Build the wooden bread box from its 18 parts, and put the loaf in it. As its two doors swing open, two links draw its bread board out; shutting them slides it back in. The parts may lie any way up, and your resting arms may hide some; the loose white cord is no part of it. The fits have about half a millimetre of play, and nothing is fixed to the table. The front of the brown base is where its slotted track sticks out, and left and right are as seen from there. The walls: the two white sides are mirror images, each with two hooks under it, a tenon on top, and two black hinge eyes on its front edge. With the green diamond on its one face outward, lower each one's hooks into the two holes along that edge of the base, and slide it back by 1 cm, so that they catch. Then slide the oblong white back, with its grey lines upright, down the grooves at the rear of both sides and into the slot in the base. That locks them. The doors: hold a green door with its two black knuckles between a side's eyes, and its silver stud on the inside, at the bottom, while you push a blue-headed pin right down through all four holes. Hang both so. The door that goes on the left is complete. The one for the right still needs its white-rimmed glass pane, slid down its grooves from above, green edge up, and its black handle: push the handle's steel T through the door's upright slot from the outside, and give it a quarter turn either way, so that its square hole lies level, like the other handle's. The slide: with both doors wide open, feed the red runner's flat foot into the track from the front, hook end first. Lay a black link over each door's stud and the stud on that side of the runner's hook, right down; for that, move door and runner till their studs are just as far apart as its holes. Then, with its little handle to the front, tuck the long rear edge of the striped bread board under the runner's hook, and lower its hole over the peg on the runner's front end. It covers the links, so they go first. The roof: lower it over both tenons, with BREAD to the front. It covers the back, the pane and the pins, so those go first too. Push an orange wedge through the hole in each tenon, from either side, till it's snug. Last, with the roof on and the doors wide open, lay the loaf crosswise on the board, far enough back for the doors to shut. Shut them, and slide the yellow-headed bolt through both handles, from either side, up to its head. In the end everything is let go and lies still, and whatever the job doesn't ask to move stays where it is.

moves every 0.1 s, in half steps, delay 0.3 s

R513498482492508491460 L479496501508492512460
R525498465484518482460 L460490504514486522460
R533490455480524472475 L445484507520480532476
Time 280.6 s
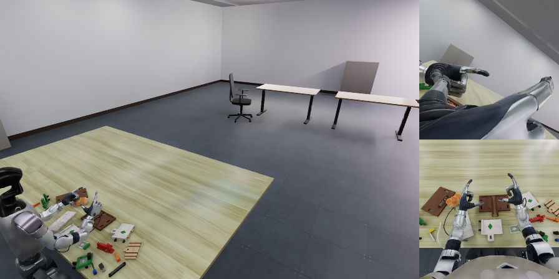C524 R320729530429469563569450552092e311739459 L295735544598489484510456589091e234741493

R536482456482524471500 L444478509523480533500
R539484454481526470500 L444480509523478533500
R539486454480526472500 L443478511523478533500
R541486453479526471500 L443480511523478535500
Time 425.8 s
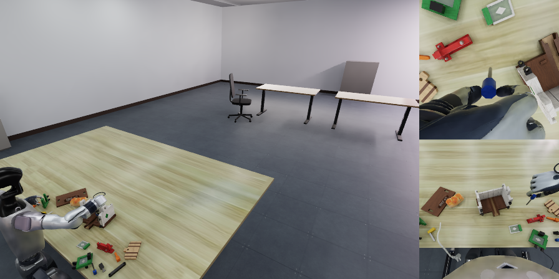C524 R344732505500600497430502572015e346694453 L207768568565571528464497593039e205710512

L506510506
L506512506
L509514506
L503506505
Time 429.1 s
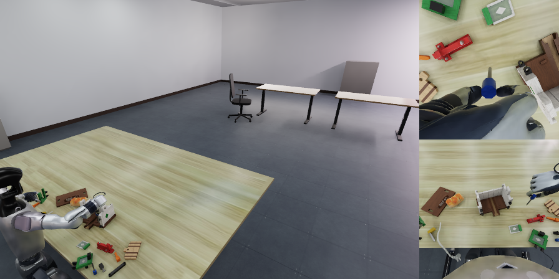C524 R344732505500600497430502572014e346694453 L223750553568572513471510595023e204681510

L556496457483514496490
L556496457483518496490
L560496452483520496490
L570492446481526496490
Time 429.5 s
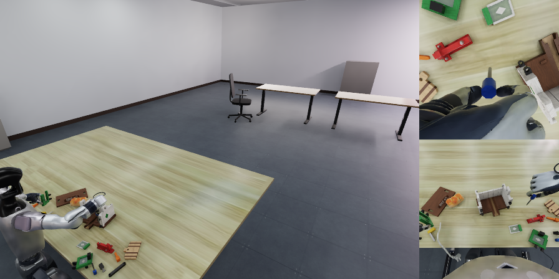C524 R344732505500600497430502572014e346694453 L232748546570572500479520596023e205677509

L574492441481528496490
L575492443482530497490
L570492446483530496490
L572494445488532496490
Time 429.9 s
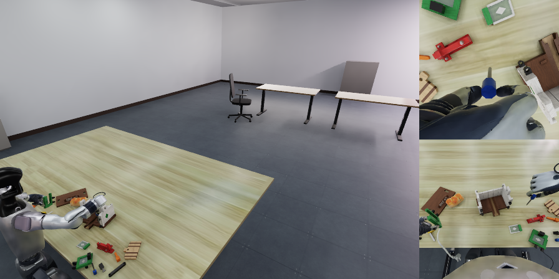C524 R344732505500600497430502572014e346694453 L241747539570570485491529595023e206675508

L573496444490534495490
L568496447491532496490
L568496450493534497490
L571498448498536497490
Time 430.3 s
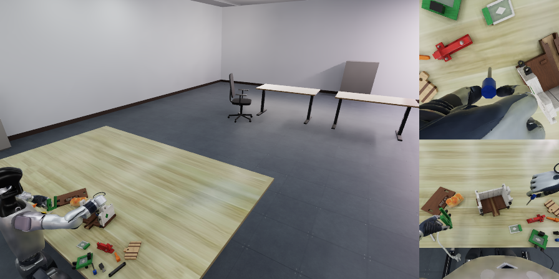C524 R344732505500600497430502572014e346694453 L252746530567567469507537593023e205677509

L566498451498534497490
L564500455503534498490
L566504455508534497490
L565504456507532496490
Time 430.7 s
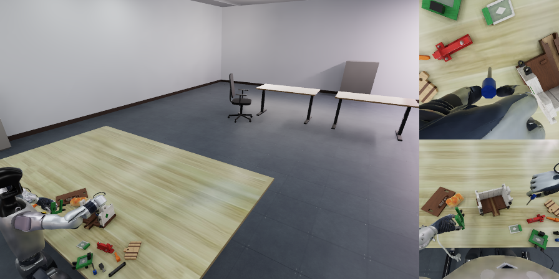C524 R344732505500600497430502572014e346694453 L263746524563564456522539589023e205683512

L561508461512530497490
L563510462514530496490
L566510458513530494490
L563512462517526494490
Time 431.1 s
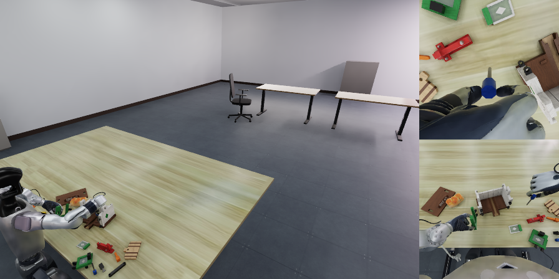C524 R344732505500600497430502572014e346694453 L275747516555564446541536584023e209699519

L564514466519524493490
L571514462520524490490
L547508477515516493490
L549506476513514491490
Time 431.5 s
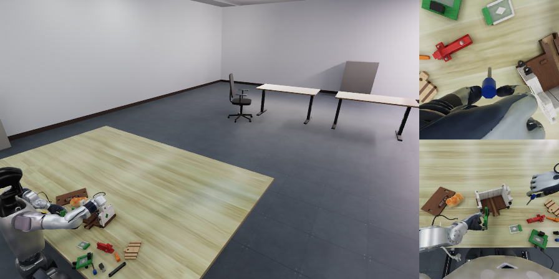C524 R344732505500600497430502572014e346694453 L287750508548566442556529578023e220710524

L558506475517514489490
L578506459518518484490
L553506475514512489490
L554510480514510489490
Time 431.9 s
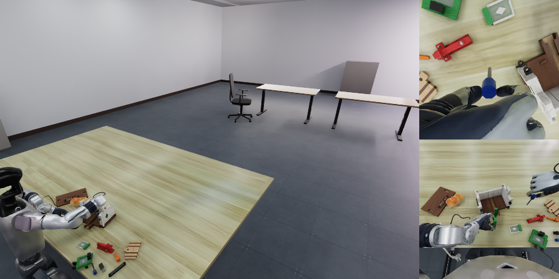C524 R344732505500600497430502572014e346694453 L297753503545568442564521574023e230717525

L564512481516512485490
L577512472517514482490
L557508482514510484490
L536510501509508487490
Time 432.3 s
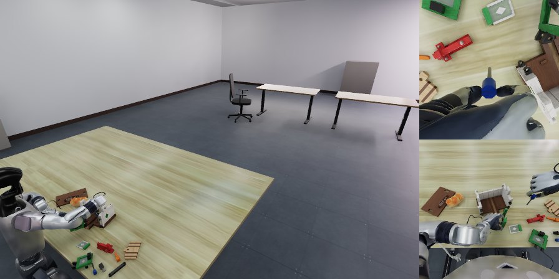C524 R344732505500600497430502572014e346694453 L306757499544571445569512571023e240722523

L521512515505506490490
L520512516502506492490
L518506510500506493490
L518500505500506493490
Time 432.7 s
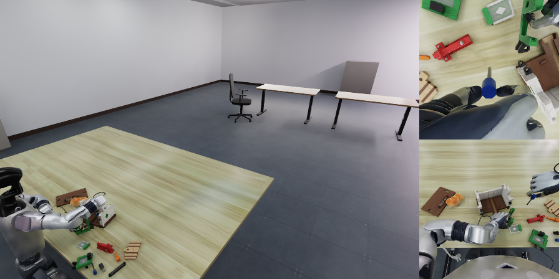C524 R344732505500600497430502572014e346694453 L312761499545573448571506570023e246724522

L517496504502506492490
L517494501501506490490
L515494502501506490490
L515494502502504492490
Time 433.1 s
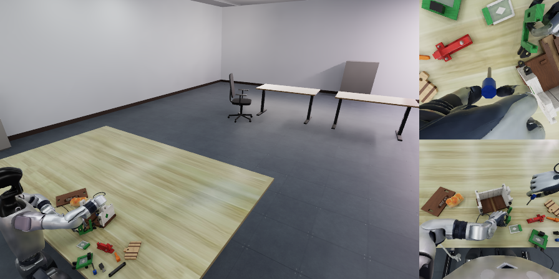C524 R344732505500600497430502572014e346694453 L313765503545573448572505570023e245723522

L516496499500504493490
L516492495500504493490
L514486489498506494490
L513484487498506494490
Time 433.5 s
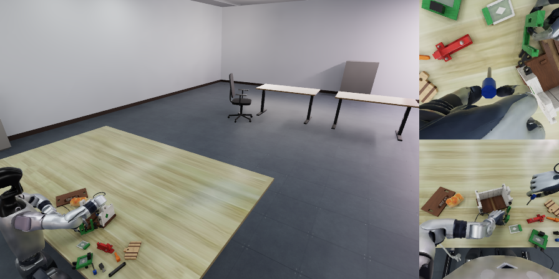C524 R344732505500600497430502572014e346694453 L313767506546573449571504570023e245723522

L513484487498506494490
L513482487500506493490
L513482487500506493490
L512484490500504493490
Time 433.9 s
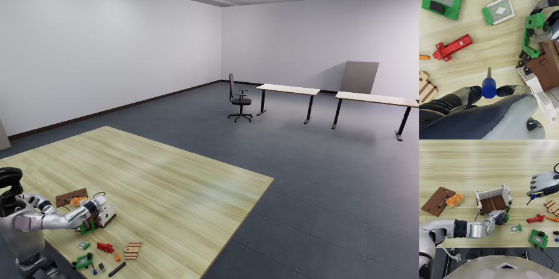C524 R344732505500600497430502572014e346694453 L313768506546573449572504570023e245723522

L508488495
L505492497
L503496498
hold
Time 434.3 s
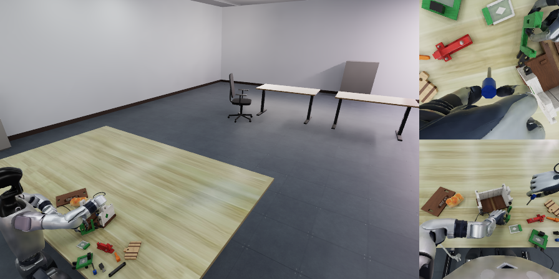C524 R344732505500600497430502572014e346694453 L314767505546572448573503568023e246723522

hold
hold
hold
L498500504502498499490
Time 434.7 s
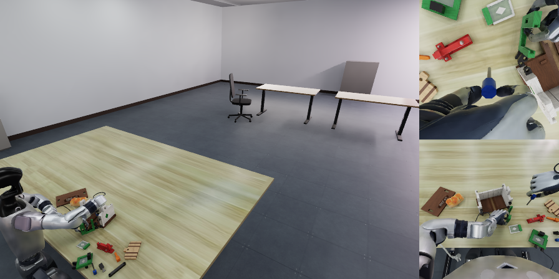C524 R344732505500600497430502572014e346694453 L315766504547571448573502568023e246723522

L494502506502496499490
L494502506
L494502502
hold
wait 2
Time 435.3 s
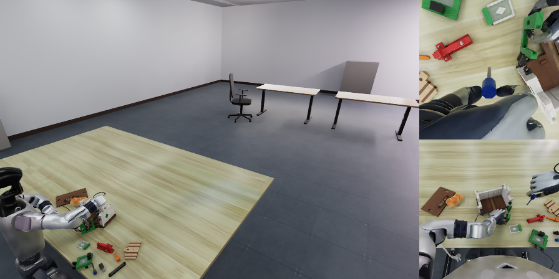C524 R344732505500600497430502572014e346694453 L315766505548571449572500569023e245723522

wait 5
L504502502
L505504504
L510504508
L514502510
L516500514
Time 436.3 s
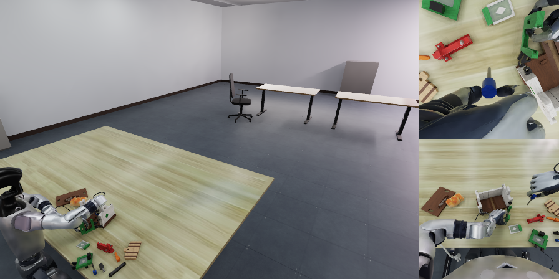C524 R344732505500600497430502572014e346694453 L314766505548571449572501569023e245723522

L516498514
L511498510
L511498510
L514498510
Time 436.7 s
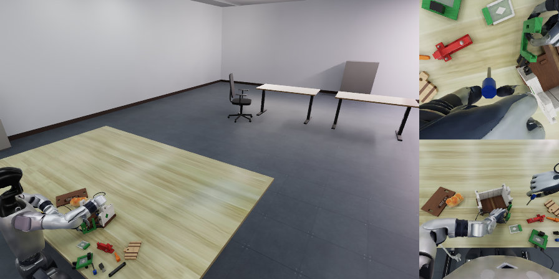C524 R344732505500600497430502572014e346694453 L316767507548571449572501569023e246723522

L512498511
L507498507
L505498504
L504498502
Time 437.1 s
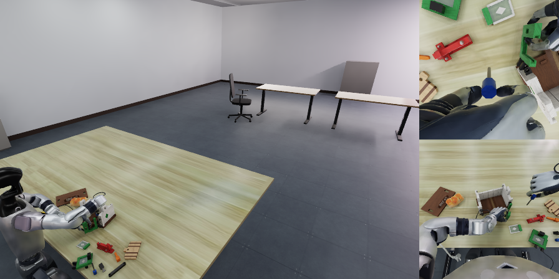C524 R344732505500600497430502572014e346694453 L318767508548571449572501569023e247723522

L504498502
L504498502
L504498502
hold
hold
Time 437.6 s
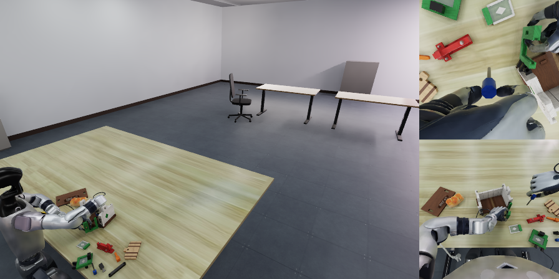C524 R344732505500600497430502572014e346694453 L318767508548571449572501569023e248723522

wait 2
R489480519
R480460539
R466478558
R463510557
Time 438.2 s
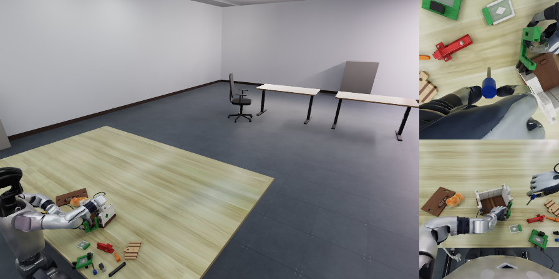C524 R344731505502600497430503571014e346694455 L318766509548571449572501569023e248723522

R464528551
R476520537
R485524524
R490530514
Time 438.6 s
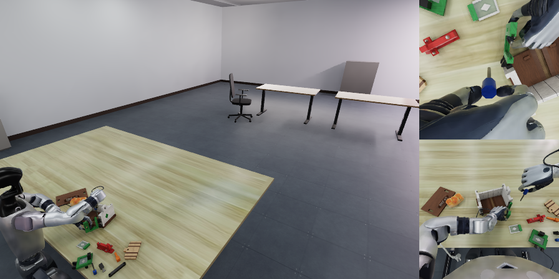C524 R337729515501600498429502571014e345694460 L318766509548571449572501569023e248723522

R490532511
R492526510
R493518512
R494518509
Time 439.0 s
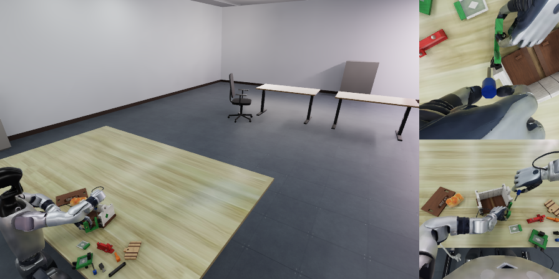C524 R335733518500600497430502572014e344696463 L318766509548571449572501569023e248723522

R495516508
R495516508
R494516509
R497512507
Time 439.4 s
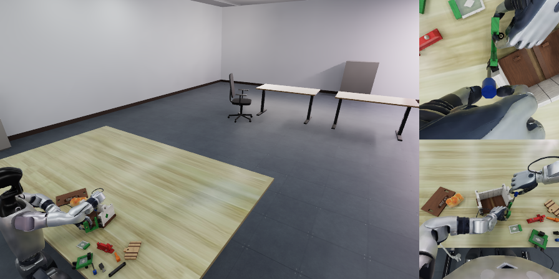C524 R334737520500600497430502572014e343698464 L318766509548571449572501569023e248723522

R498506504
hold
hold
hold
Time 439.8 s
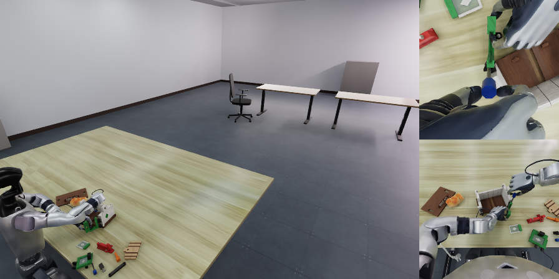C524 R333739520500600497430502571014e343699465 L318766509548571449572501569023e248723522

hold
R500500500503500501490
R500500500504500500490
hold
hold
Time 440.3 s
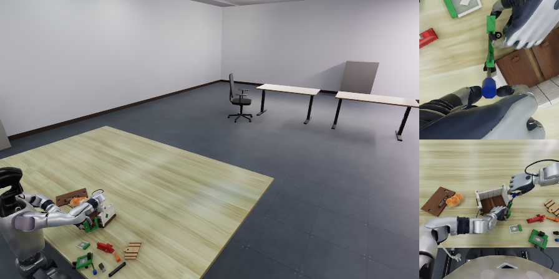C524 R333739521500600497430502572014e343699465 L318766509548571449572501569023e248723522

hold
hold
hold
hold
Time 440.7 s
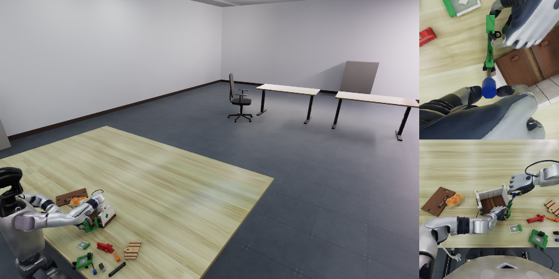C524 R333739521501600499430501572014e343699464 L318766509548571449572501569023e248723522

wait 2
R500506500
R501508502
R501512502
R499512503
R498514501
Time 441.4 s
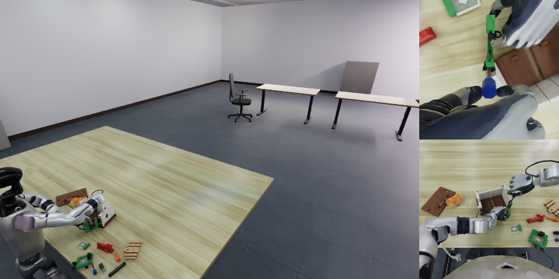C524 R333740521501600499430501572014e343700464 L318766509548571449572501569023e248723522

R498514501
R500514500
R500514500
R500510500
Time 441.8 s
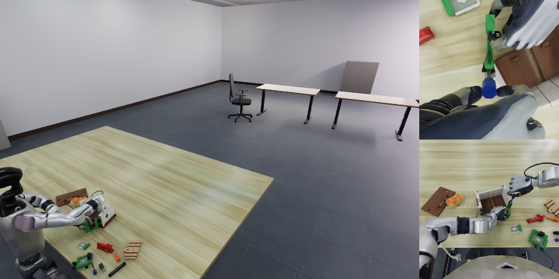C524 R333742521501600500430501572014e343701464 L318766509548571449572501569023e248723522

R500506500
hold
hold
hold
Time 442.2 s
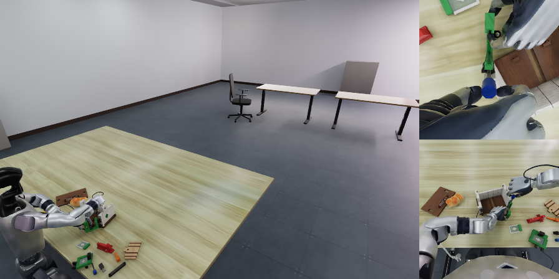C524 R333743521501600500430501571014e343701464 L318766509548571449572501569023e248723522

R499506498
R499512498
R499514498
R501516497
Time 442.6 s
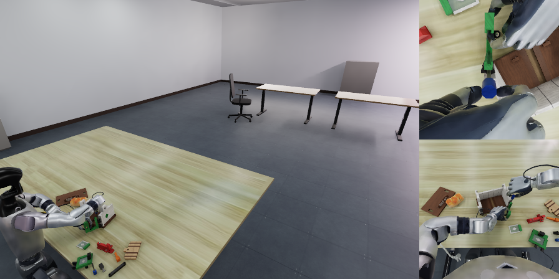C524 R333743521501600500430501571014e343701464 L318766509548571449572501569023e248723522

R499518498
R499524498
R499526498
R499526498
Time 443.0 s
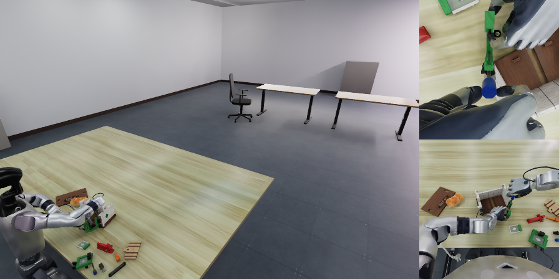C524 R333745521500600500431500572014e343703464 L318766509548571449572501569023e248723522

R498524497
R498522497
R498520497
R498520497
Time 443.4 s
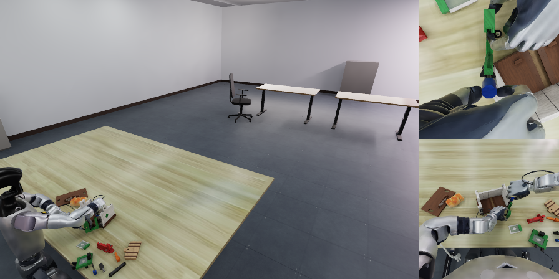C524 R333749521501600500431500572014e342704464 L318766509548571449572501569023e248723522

R498520497
R498518497
R498514497
R498512497
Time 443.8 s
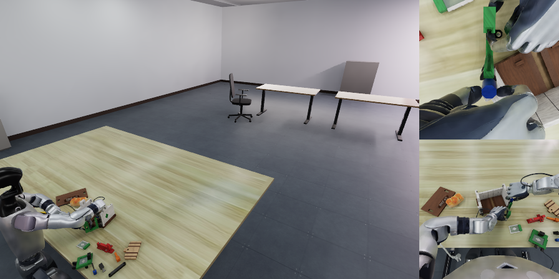C524 R333752521501600500431500572014e342705465 L318766509548571449572501569023e248723522

R498512497
R496512498
R496510498
R496510498
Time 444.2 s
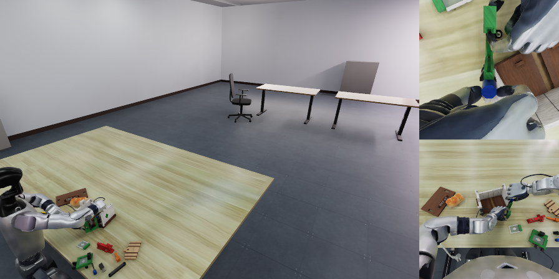C524 R333752521500600501430499572014e342706465 L318766509548571449572501569023e248723522

R496510498
R498512497
R498512497
R496510498
R496510498
R496510498
R496512498
R499506498
R501502502
hold
R502504503
R500504504
R498504504
R495504503
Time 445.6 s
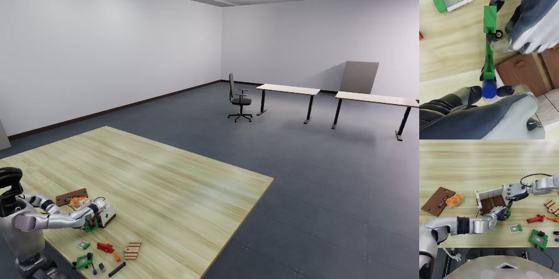C524 R333752521500600500430500571014e342705466 L318766509548571449572501569023e248723522

R494504502
R496504500
R496504498
R497504495
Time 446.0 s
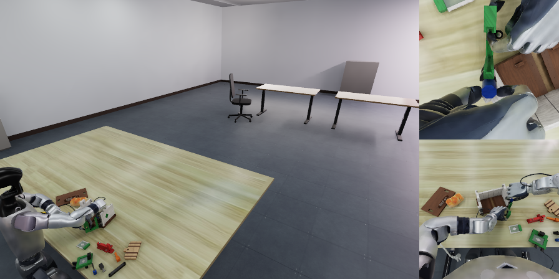C524 R333752521500600499430500571014e341705466 L318766509548571449572501569023e248723522

R497504495
R498506494
R500506493
R503506493
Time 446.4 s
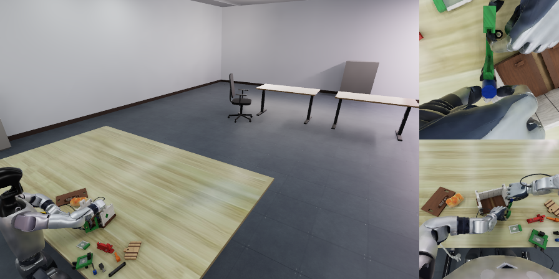C524 R333752521501600500430500572014e342705465 L318766509548571449572501569023e248723522

R506506494
R505506497
R506506498
R504506500
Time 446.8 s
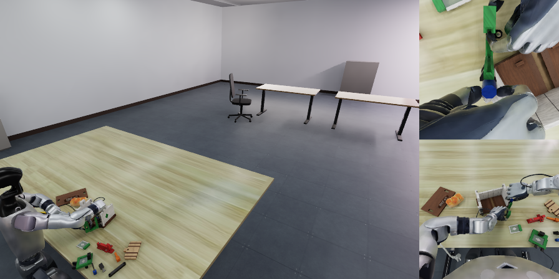C524 R333752521500600501430499572014e342705465 L318766509548571449572501569023e248723522

R504506502
R502506503
R498506504
R498506504
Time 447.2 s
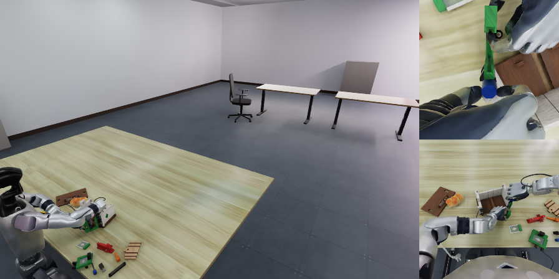C524 R333752521499600500430499571014e342705466 L318766509548571449572501569023e248723522

R495506503
R497506502
R496508500
R499510498
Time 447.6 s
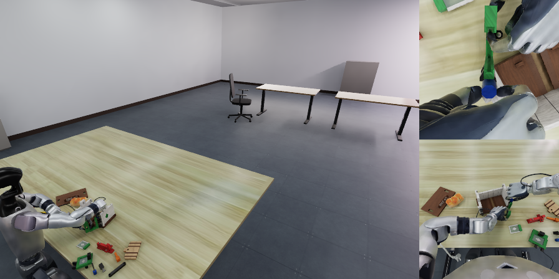C524 R333752521499600500430500571014e341705466 L318766509548571449572501569023e248723522

R501512497
R501512497
R501512497
R501510497
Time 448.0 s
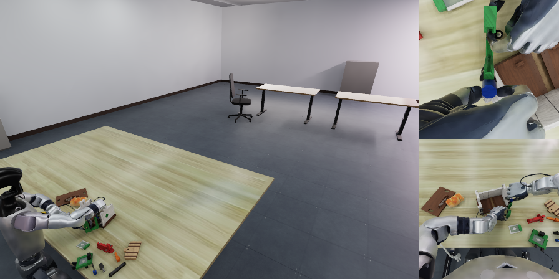C524 R333752521500600500430500571014e342705466 L318766509548571449572501569023e248723522

R499510498
R499510498
R499510498
R501510497
R501512497
R501510497
R501510497
R499510498
R501510497
R501510497
R500506500
R501502502
R504502502
R502502503
R500502504
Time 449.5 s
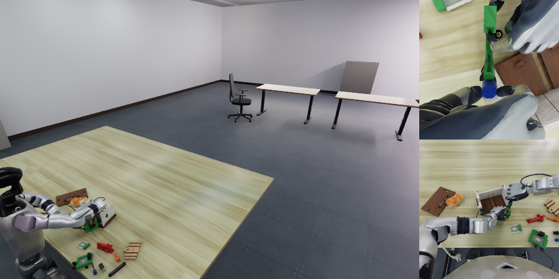C524 R333752521500600500430500571014e342705466 L318766509548571449572501569023e248723522

R499502506
R497504507
R496504505
R493504504
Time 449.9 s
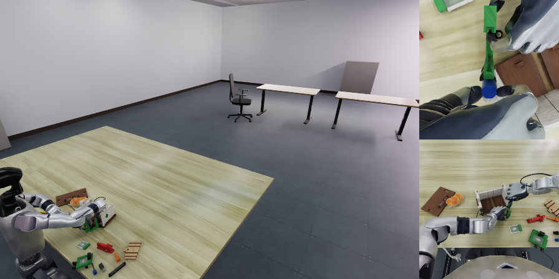C524 R333752521500600499430500571014e341705466 L318766509548571449572501569023e248723522

R492504503
R494504502
R494504499
R495504496
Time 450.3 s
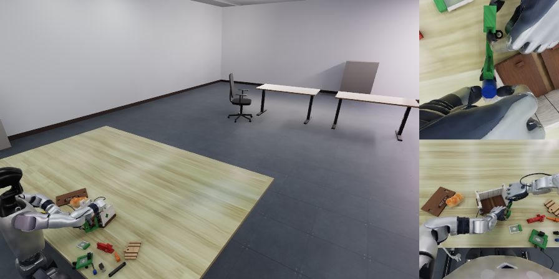C524 R333752521500600499430501571014e341705466 L318766509548571449572501569023e248723522

R494504494
R496504493
R497506492
R500506493
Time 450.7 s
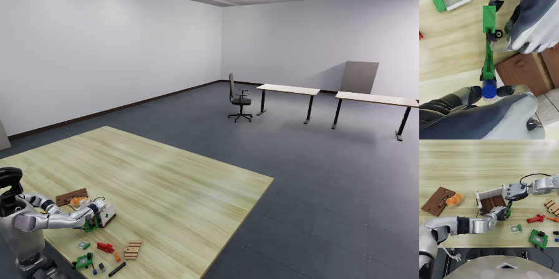C524 R333752521501600500430501572014e342705465 L318766509548571449572501569023e248723522

R502506492
R505506492
R506506494
R507506496
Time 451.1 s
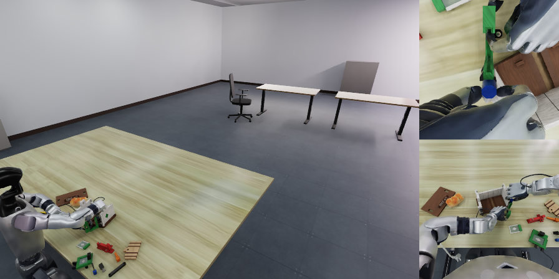C524 R333752521501600501431500572014e342706465 L318766509548571449572501569023e248723522

R508506497
R504506500
R506506501
R504506502
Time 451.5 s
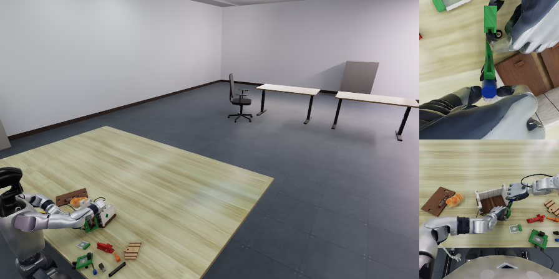C524 R333752521499600501430499571014e342705465 L318766509548571449572501569023e248723522

R502506503
R500506504
R500506507
R499506506
